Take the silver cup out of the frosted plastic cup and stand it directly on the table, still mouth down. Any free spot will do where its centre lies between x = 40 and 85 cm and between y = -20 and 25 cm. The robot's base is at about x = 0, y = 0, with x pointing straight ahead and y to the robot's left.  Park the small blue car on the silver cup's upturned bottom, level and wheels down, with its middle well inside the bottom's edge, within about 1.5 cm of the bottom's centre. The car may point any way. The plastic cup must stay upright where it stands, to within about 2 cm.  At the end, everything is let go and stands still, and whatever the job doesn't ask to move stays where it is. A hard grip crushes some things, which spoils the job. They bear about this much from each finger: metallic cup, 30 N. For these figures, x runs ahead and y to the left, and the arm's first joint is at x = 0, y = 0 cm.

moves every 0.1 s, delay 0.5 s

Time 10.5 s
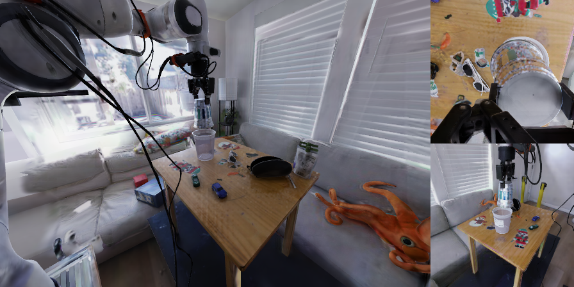C523 R487521410500600499421500561067e423488316

R508547462502464500500
R502560473502464501500
R496566482503464501500
R494567486503465500500
R492561489504468500500
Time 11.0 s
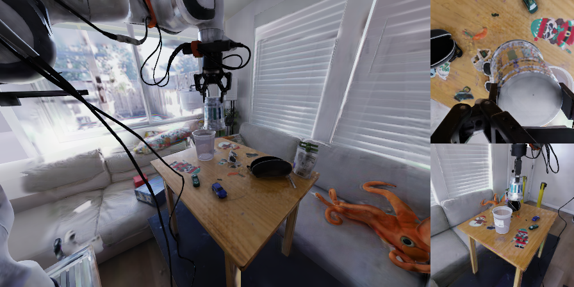C523 R500521390500600498402500520067e423485308

R491554490504471500500
R491543492504479500500
R492534493504487499500
R493524494505493499500
R494516495505497499500
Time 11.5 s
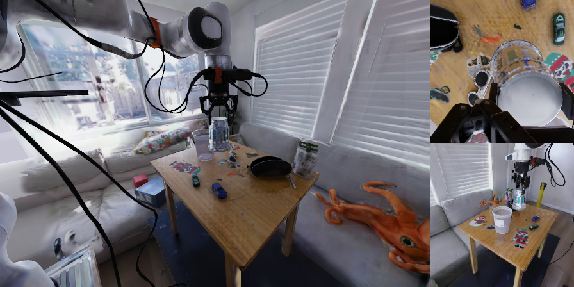C523 R503544384499600496403498475067e420481302

R495508495504499499500
R495503496504500499500
R496500496504500499500
R496499497504500499500
R496499497504501499500
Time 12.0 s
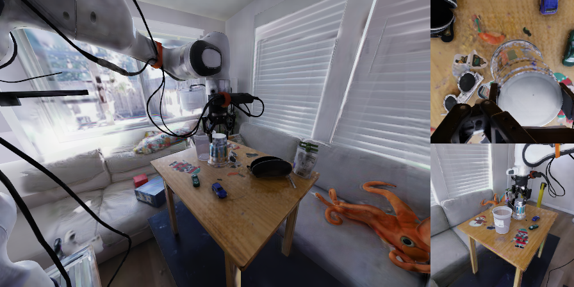C523 R503557384499600496410497457067e418481301

R496499497504501499500
R496500497504501500500
R496500497
R497501498
R498501500
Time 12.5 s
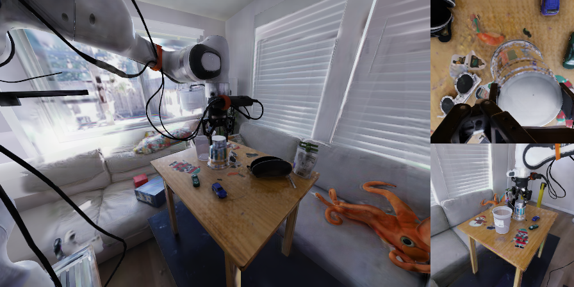C523 R502558383499600496410498456067e418480300

R499501502
R500501503
R501500503
R501500502
R501500502
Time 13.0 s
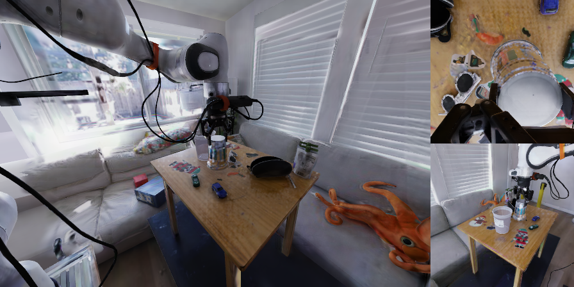C523 R501558382500600500410500457067e416479298

R502500502
R502500501
R502500501
R502500501
R502500501
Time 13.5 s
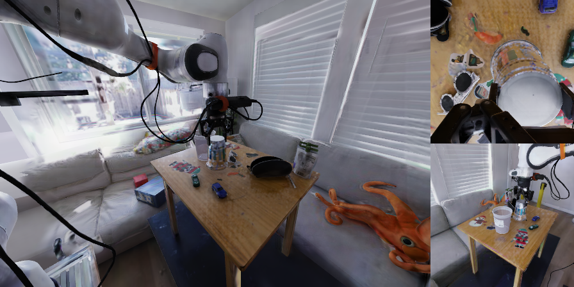C523 R501558382500600500410500457067e415479298

R502500502
R502500502
R501500502
R501501501
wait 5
R499506499
R499512499
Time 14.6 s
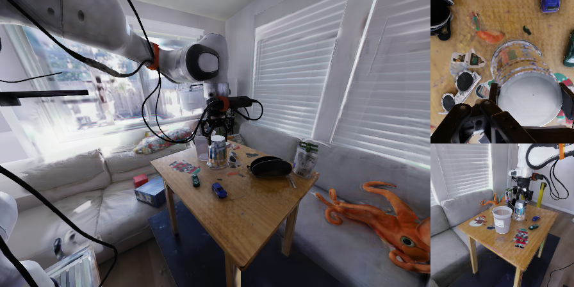C523 R502558383500600500410500457067e416480298

R499512499
R499515499
R499515499
R499515499
R499512499
R499512498
R499511498
R499511498
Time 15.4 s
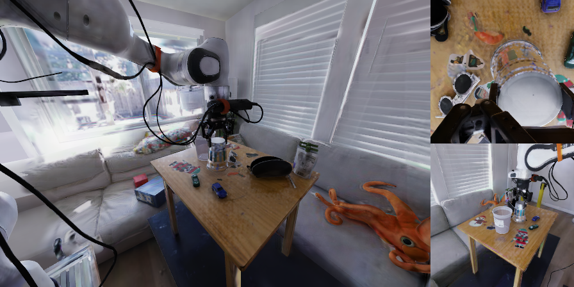C523 R502561383499600499410498457067e417480299

R499510499
R499509499
R499507499
R499505499
R499504499
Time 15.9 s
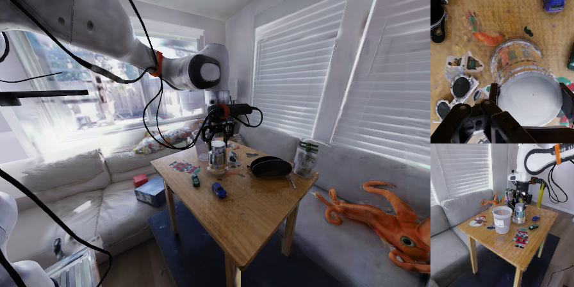C523 R502564383499600499410498457067e417480299

R499503499
R499503498
R498501498
R498501498
R498501497
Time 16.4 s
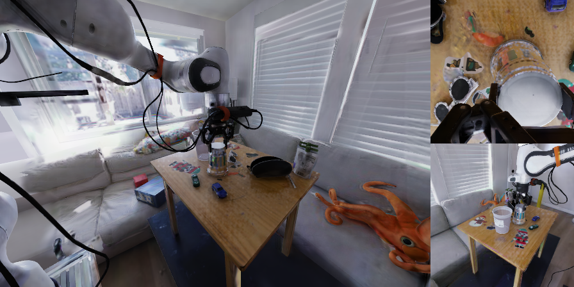C523 R502566383499600499410499457067e417480299

R498501498
R498501498
R499501498
R499501498
R499501498
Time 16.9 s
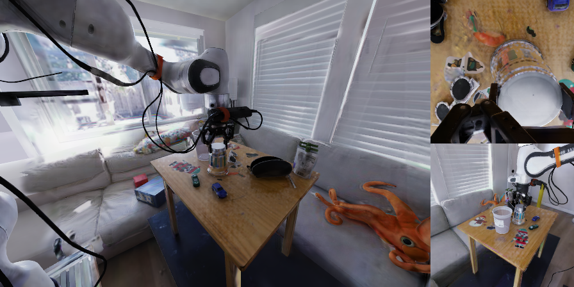C523 R502567383499600500410499457067e417480299

R499501498
R500500499499500500521
R500499501499500500521
R501497501499500500518
R502493502500500500509
R503483503
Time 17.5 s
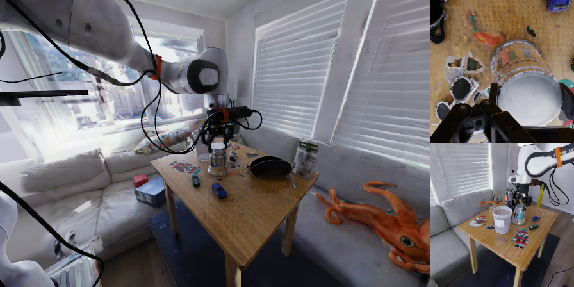C523 R502567383500600501410500457067e417480299

R503475503
R503461495
R503449486
R503452464500500499469
R503460445500499499469
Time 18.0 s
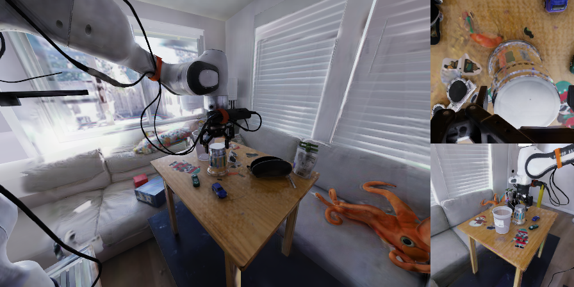C523 R501568382499600500410499457087e416480298

R502480431500499500471
R499498424500499500482
R497521435500499500492
R496537449
R498544469
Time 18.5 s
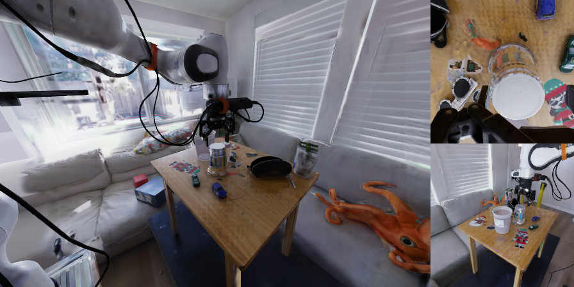C523 R501558377500600500409500458079e414479295

R499546482
R501538492500498498500
R503530496500498497500
R506518499500498497500
R509511501500499497500
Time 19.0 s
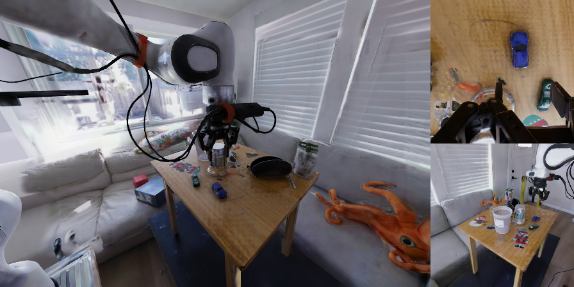C523 R502562354498600500409498459056e406476285

R510503502
R511498503
R511495503
R512495503
R510495503
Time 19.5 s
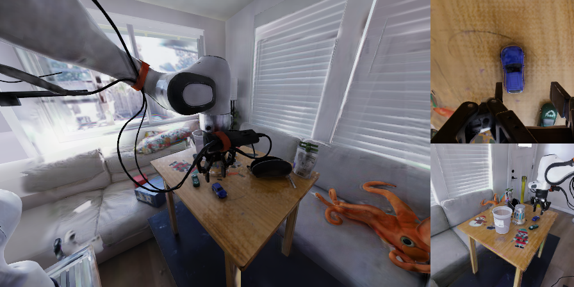C523 R499577350498600499409498458056e405476285

R508496503
R506497502
R504499502
hold
hold
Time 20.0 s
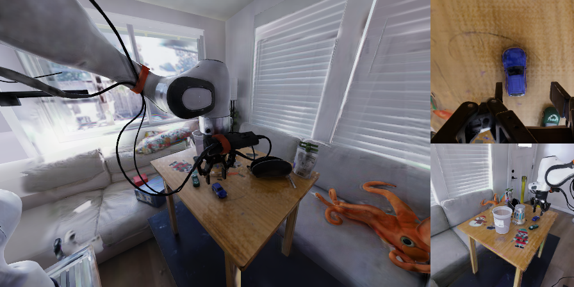C523 R500578350500600499409499458056e405476285

R498500500
R497499499
R497499499
R497499499
R497499499
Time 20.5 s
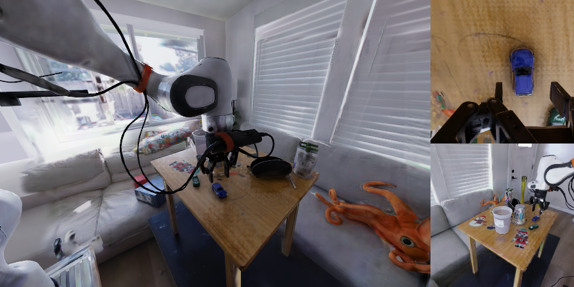C523 R503578351501600500409500458056e406476285

R497499499
R497499499
R498499499
R499499499
R499498499
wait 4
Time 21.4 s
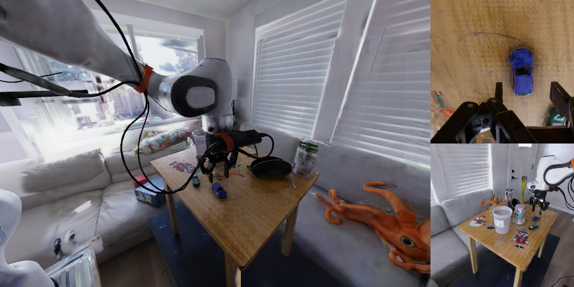C523 R502578351500600499410500457056e407476286

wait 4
R500509497500497500500
R502517494500494500500
R502517495501494500500
R503521497501495500500
R504522500501495499500
R505523502501496499500
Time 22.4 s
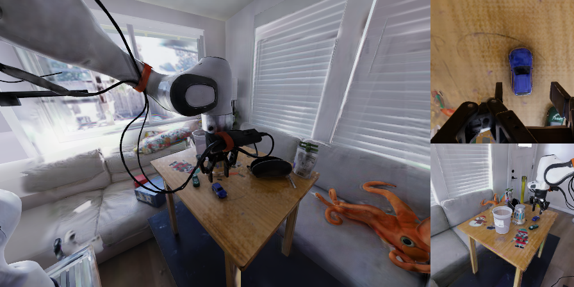C523 R502577350500600499410500457056e406476285

R505521504501496499500
R506519504
R506518504
R506517504
R505516504
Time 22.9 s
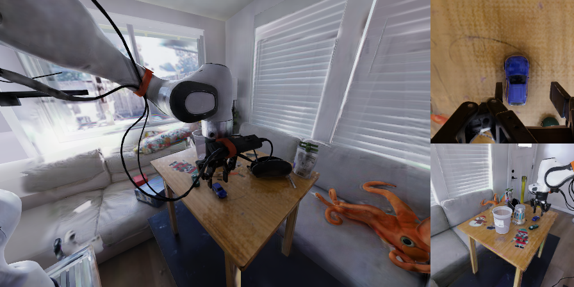C523 R501582348499600499413498450056e407476285

R505515504
R505515504
R505512504
R505510504
R506508504
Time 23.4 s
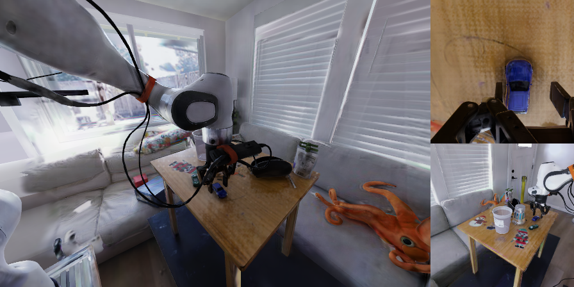C523 R501586348499600498414498448056e408477286

R506507504
R506507504
R504507503
R502505502
R501503502
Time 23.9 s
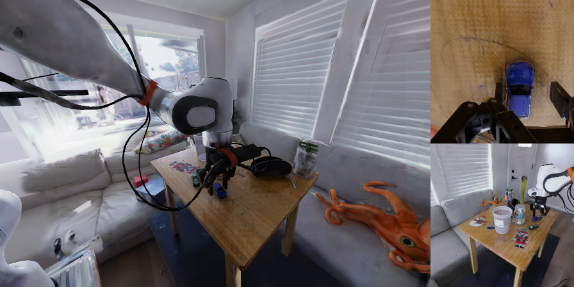C523 R501588348499600498414498448056e409477287

hold
hold
R499498501
R499498501
hold
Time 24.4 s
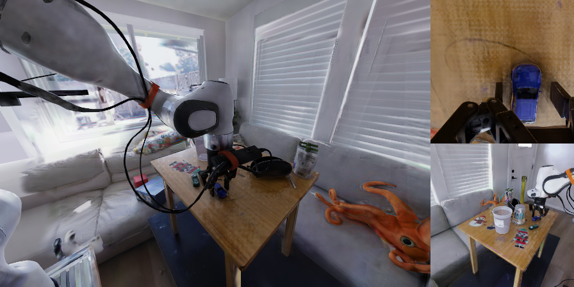C523 R503590349500600499414499448056e410477288

hold
hold
hold
hold
hold
hold
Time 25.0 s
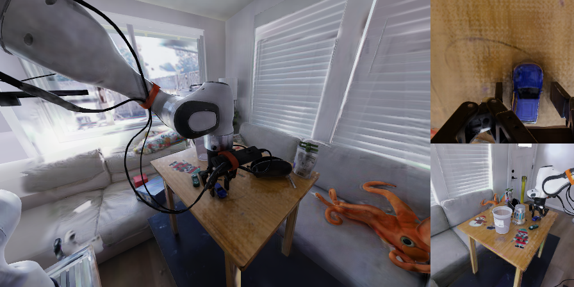C523 R503590349500600500414500449056e410477288

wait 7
R499500499500500500460
R499501499500500500460
R499501499500500500460
R499501499500500500460
R499501499500500500466
R499501499500500500470
R499501499500500500470
R499501499500500500470
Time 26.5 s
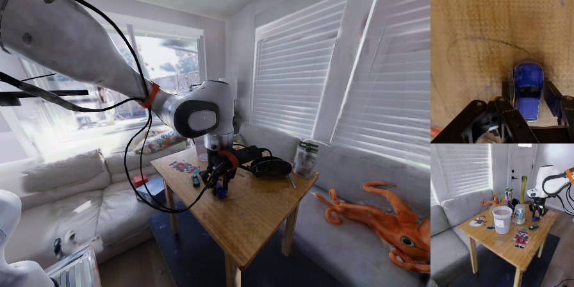C523 R503590349500600500414500449033e410477288

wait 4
R500493499
R500485500
R500469500
R501454500
R502437503
R502427506
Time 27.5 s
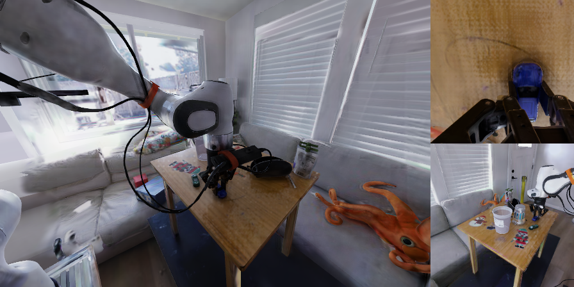C523 R502590349500600500414500448030e410477287

R502424513
R502424520
R503435535
R503445549
R504465560498503501490
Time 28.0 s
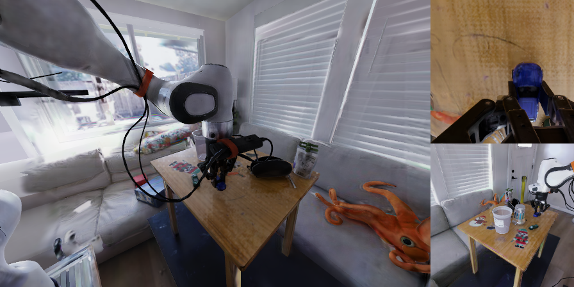C523 R502579349500600500414500448030e406476285

R506483567498503501490
R509498564498503502490
R511505560497504502490
R511508550497504502490
R510508543498504501490
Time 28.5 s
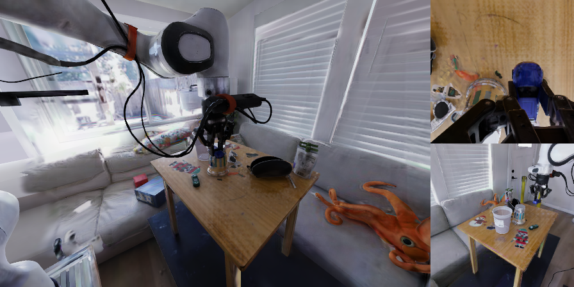C523 R500551358501600502416502446030e404476284

R509507531498503501490
R508507523499503501490
R507505515499503500490
R507503511499504500490
R506501510499504500490
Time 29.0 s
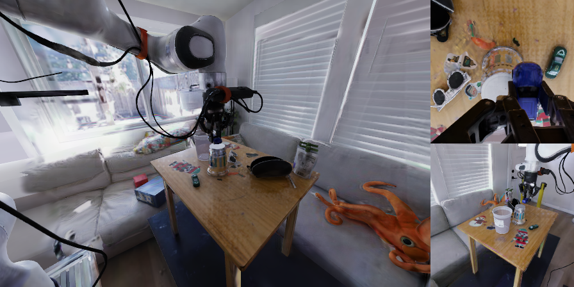C523 R499551376500600501416501446030e411477292

R506500510499504500490
R506500510499503500490
R505501510499503500490
R505502508
R504502505
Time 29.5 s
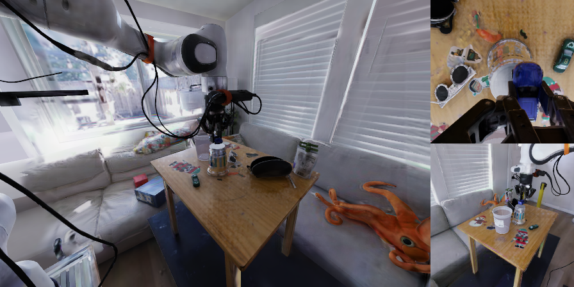C523 R500553380500600500416500446030e414479296

R503501501
R502499499
R501498497
R501498497
R500499497
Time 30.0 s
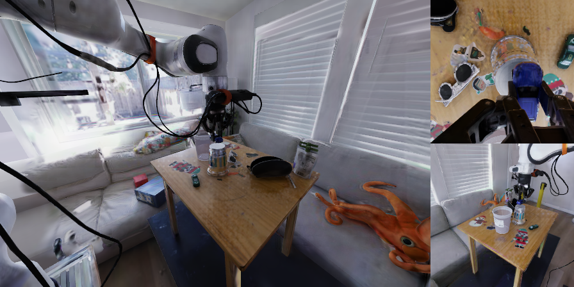C523 R501554383500600500414500449030e415479297

R500500497
R499500498
R499500498
R499500498
R499500498
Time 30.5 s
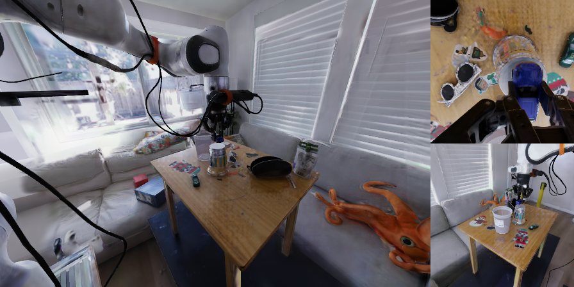C523 R502553383499600500414499449030e416480299

R498500498
R498500498
R498500499
R498500499
R498500499
R498500499
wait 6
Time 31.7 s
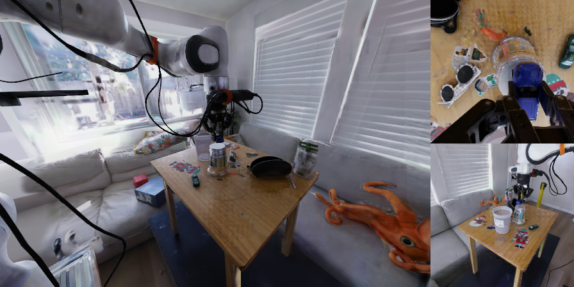C523 R501553383500600499414499449030e416480298

R501505501
R501509501
R502509501
R502510502
R503510502
R503509503
R503509503
R504509503
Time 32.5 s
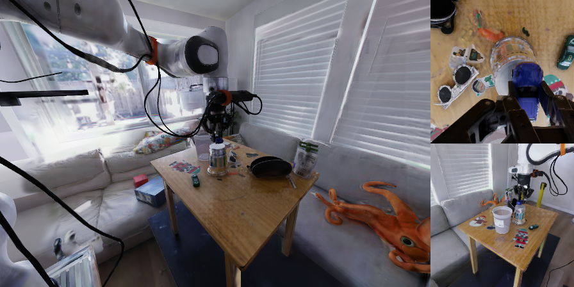C523 R501554382499600499414499449030e416479298

R504507503
R504506503
R504504503
R504503503
R504502503
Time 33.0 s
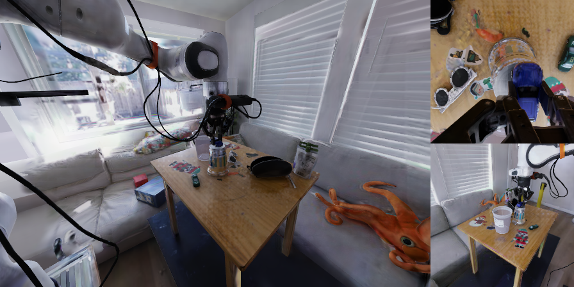C523 R501557382499600499414499449030e416479298

R504502503
R504501503
R503501502
R502501501
R502501501
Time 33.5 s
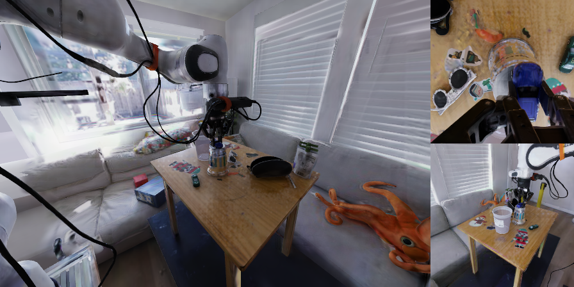C523 R501559382499600499414499449030e416479298

R502502501
R501502501
R501501500
hold
hold
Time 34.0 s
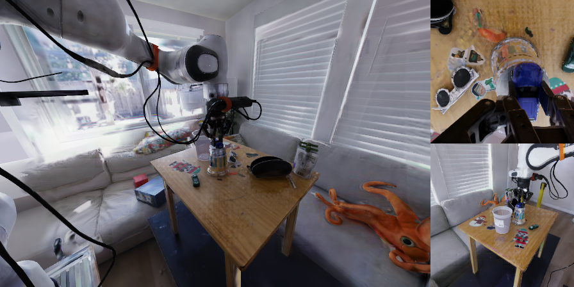C523 R501559382500600500414500449030e416479298

hold
R501500500500500500536
R501499500500500500536
R501499500500500500536
R501498500500500500528
R501492500500500500518
R500486501500500500509
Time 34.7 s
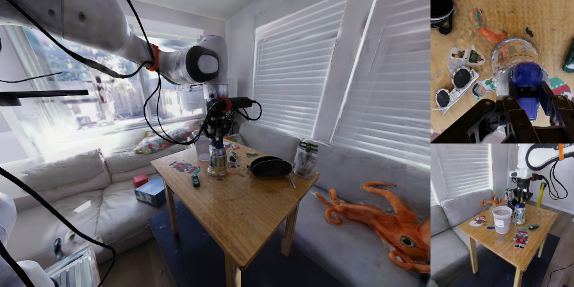C523 R501559383500600500414500449030e416479298

R500475501
R499466499
R497460498
R496456497
R496460497
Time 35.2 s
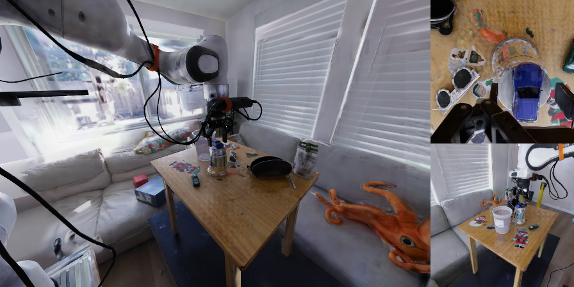C523 R502558383501600500414501449066e416479298

R495465497
R495474497
R495482497
R495489498
R495494498
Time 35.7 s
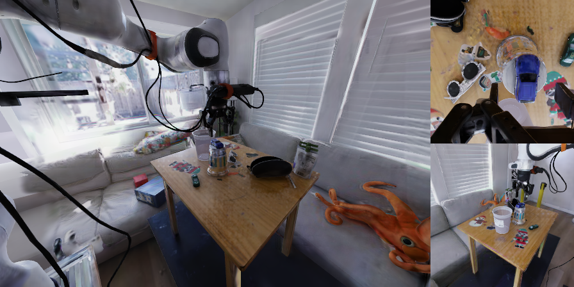C523 R503548383501600501414501449065e416479298

R495496498
R496497498
R496497498
R496497498
R497497499
